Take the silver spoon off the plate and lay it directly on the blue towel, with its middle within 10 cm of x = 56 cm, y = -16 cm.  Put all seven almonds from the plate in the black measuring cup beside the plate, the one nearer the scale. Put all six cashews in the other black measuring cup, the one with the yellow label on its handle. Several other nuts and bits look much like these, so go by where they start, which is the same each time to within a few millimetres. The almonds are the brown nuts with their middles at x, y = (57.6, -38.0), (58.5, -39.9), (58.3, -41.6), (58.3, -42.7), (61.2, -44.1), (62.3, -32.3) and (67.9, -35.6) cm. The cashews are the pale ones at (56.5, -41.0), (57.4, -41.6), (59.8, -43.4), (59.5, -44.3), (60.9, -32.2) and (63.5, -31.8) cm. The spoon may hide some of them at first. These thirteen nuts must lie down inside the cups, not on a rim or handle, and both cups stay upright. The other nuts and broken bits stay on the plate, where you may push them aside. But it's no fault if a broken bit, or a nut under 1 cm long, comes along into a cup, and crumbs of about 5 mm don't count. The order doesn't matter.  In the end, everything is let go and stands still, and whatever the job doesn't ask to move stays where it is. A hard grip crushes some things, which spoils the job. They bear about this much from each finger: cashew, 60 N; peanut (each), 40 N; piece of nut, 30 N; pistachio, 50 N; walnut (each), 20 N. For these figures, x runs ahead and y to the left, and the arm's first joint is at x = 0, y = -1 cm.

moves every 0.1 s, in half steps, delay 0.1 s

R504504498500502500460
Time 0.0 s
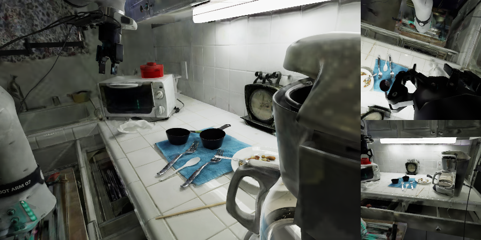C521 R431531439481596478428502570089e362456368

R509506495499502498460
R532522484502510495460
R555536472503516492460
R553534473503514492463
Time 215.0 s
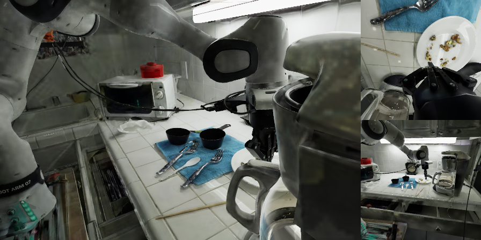C521 R549586361504600493583500556008e433481382

R505504506509502504492
R504502507509502504486
R501500506509500504490
R501500506509500504500
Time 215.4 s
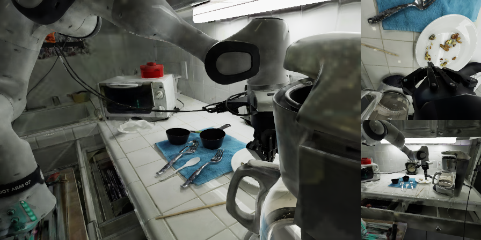C521 R549587361504600493583500555005e434482383

R501500506509500504500
R503500505507500505500
R502500504505498504495
R504502503504496503514
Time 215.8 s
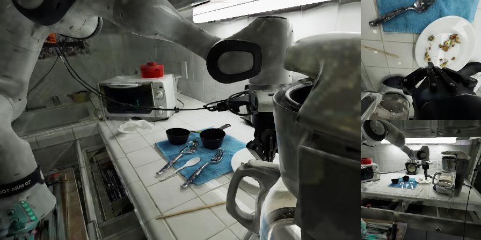C521 R549586362502600496584500554004e435483382

R501502502
hold
R498500501500500500492
R498498501500500500486
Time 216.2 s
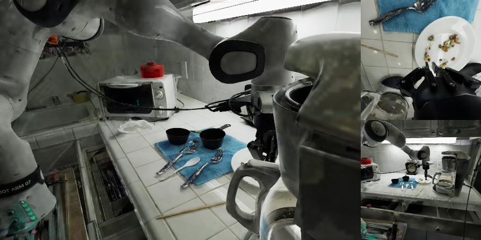C521 R550587362502600497583500555017e436484382

R498498501500500500490
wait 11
R497502504
R496504506
R496512506
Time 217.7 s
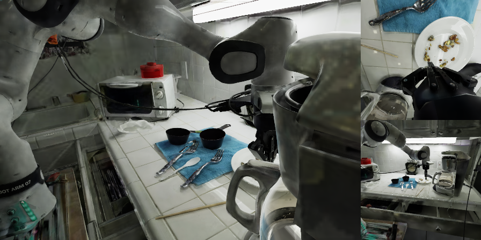C521 R550587362502600498583500555005e436484382

R496520506
R499528503
R502534499
R505538497
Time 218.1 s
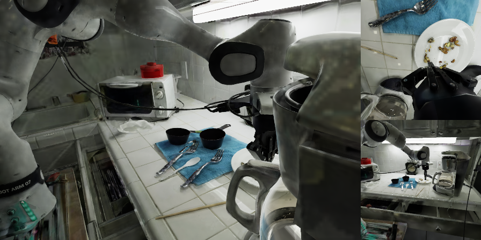C521 R549588364501600498583501556005e436484382

R509540495
R512540496
R516540496497502495495
R517534498499502494514
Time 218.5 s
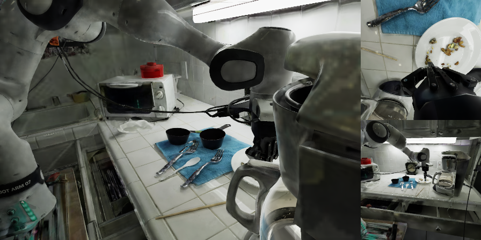C521 R548592363499600498583502556004e437485382

R517528498499502494500
R517520498499502494500
R517514498499502494492
R514516497499502494486
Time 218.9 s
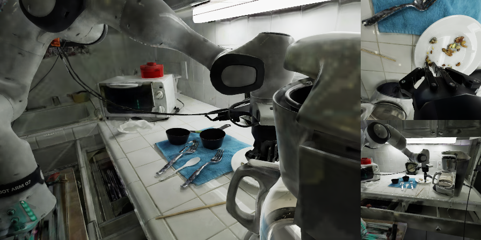C521 R549594363499600498583502556017e438486382

R514516497499502494489
R518514500499502494500
R516514501
R518510504
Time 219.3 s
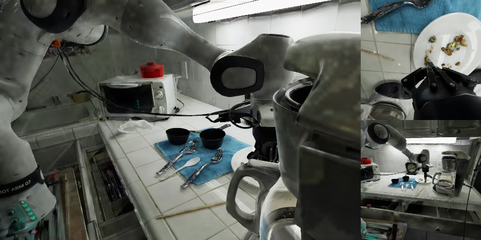C521 R550595363501600497583501556005e438487382

R522510507
R522510509
R525510510
R526510511
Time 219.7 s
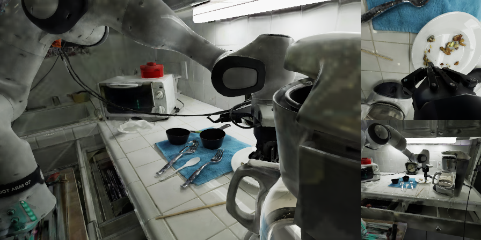C521 R551595364501600497583500556005e438487382

R523510511
R521510510
R518510509
R513510507
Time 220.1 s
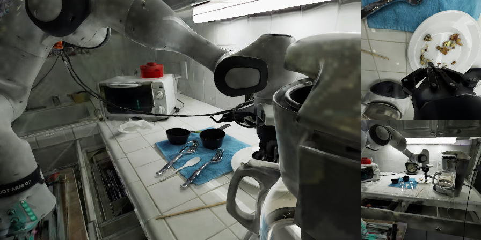C521 R554595365503600497582499557005e439489383

R507510505
R505510504
R503510505
R503510505
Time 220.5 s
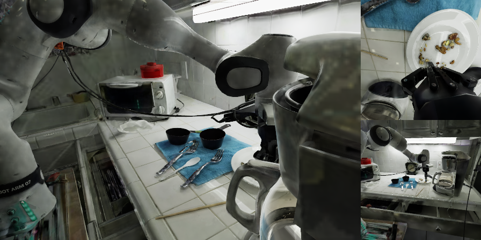C521 R554595365503600497582499557005e440489383

R503510505
R502510504
R502510504
R500510504
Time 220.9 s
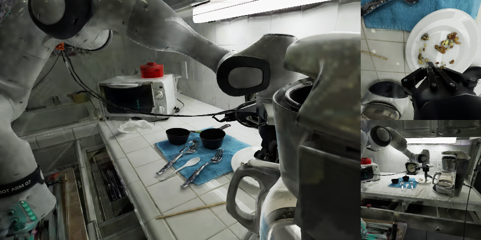C521 R555595365503600497583500556005e440490383

R500510504
R499504503
R499500503
R499484503
R499466503
R499458503
R496452500
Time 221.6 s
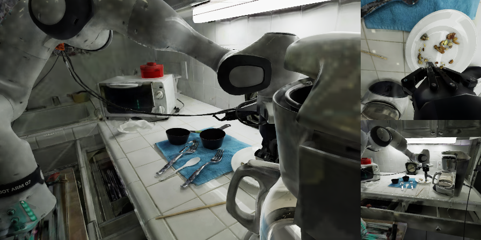C521 R555594365502600497583500556005e440490383

R488458495504502500514
R481462489506502499514
R475466486510500497511
R472472490508500498500
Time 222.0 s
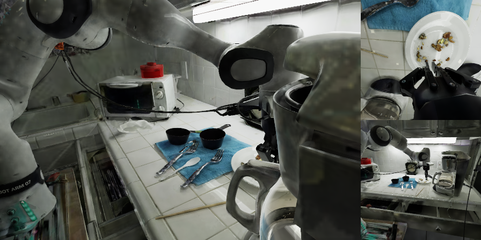C521 R556590365503600498584498555018e440489382

R475480495508496498500
R479486499508496498500
R486490503506494499500
R490492503504496498500
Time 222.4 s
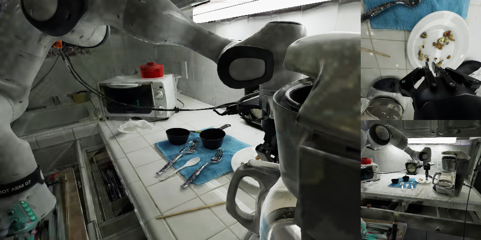C521 R555589363504600501584496553019e439488381

R490492503
R490490503
R489490501
R489490501
R489490501
R491490500
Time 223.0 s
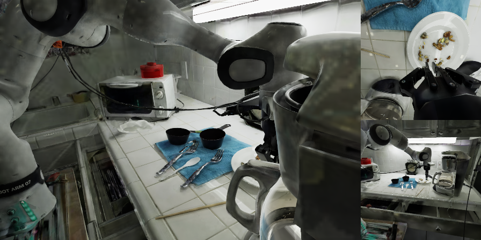C521 R555589364504600502584496554019e439488380

R491490500
R496492500
R496496502
hold
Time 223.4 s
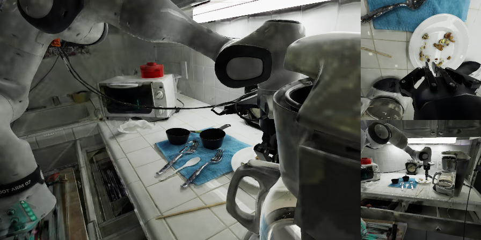C521 R554588363504600503584495555019e438486380

hold
hold
hold
hold
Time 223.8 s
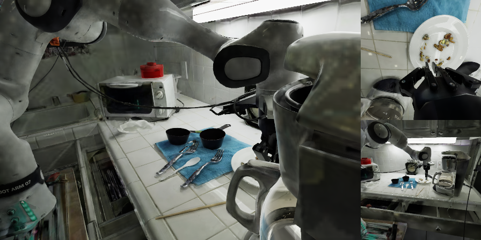C521 R554588364504600503583495555019e438486380

hold
R503500496
R503500496
R503500496
R503500496
R503500496
R503500496
R503500496
R503500496
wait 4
R503504501
R500508500
R500516500
R502522499
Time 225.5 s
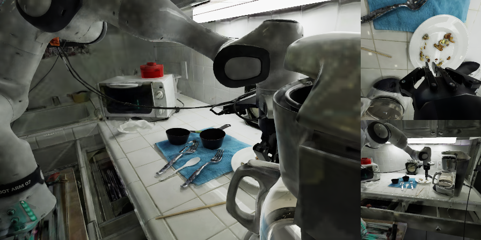C521 R554588363505600503583495555019e438486380

R504528500
R504528500
R505524502
R505522502
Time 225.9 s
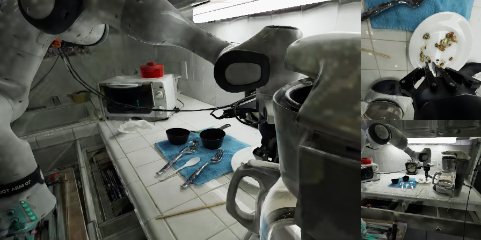C521 R554591363504600502584495555019e439487380

R508520503
R508518503
R508518503
R508516503
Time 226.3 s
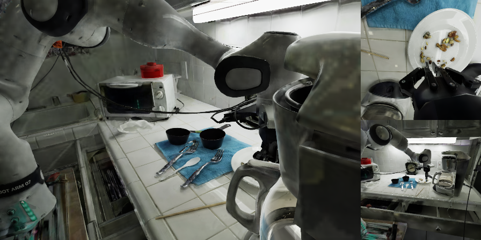C521 R554594363504600502584495555019e439488381

R506512504
R506508504
R506506504
R505504504
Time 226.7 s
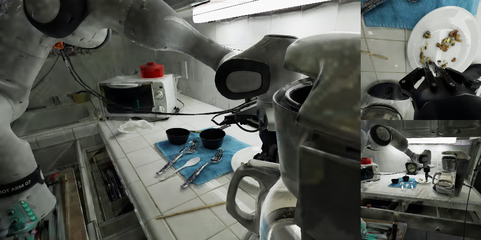C521 R555595363504600502584495554019e440489381

R505504504
R504504503
R504504503
hold
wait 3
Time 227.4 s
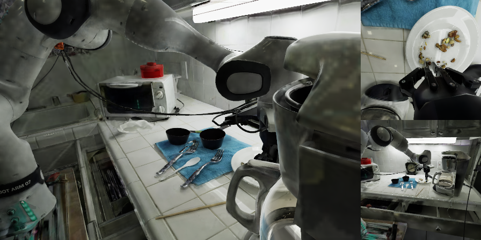C521 R555596364504600502584495555019e440490381

hold
hold
R497502499
R498506501
